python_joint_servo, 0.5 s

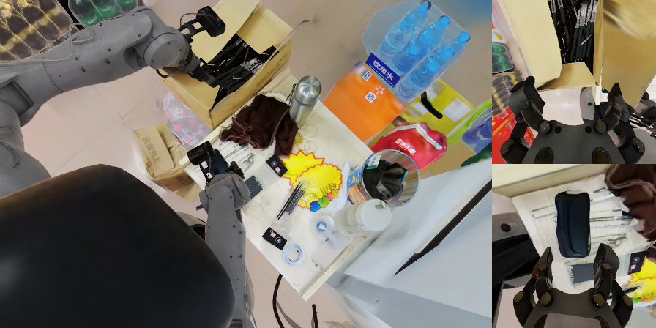R joints -77 -99 43 -78 -102 -26 65, 285 130 21, 18 31 -93, 96 -26 10, 80. L joints 68 -35 -70 -107 34 20 -75, 428 349 203, 35 -3 -94, -7 -100 0, 120. Camera 217 -46 1083, 13 15 -98, 72 -70 -1
right.servo_j([-1.344, -1.724, 0.752, -1.354, -1.772, -0.453, 1.128])
right.gripper.move(0.080)
left.servo_j([1.187, -0.620, -1.219, -1.859, 0.600, 0.357, -1.302])
left.gripper.move(0.120)

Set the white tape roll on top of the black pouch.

right.servo_j([-1.433, -1.602, 0.841, -1.687, -1.658, -0.574, 1.313])
